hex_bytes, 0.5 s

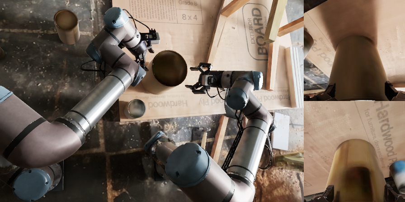R 438 916 262, -61 77 20, -31 0 -95, 87. L 246 914 325, 61 77 -19, 31 0 95, 88. Camera 1118, 27 95 15, 96 -27 0

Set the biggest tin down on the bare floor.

8757F68A880080080000087C805895800800800002
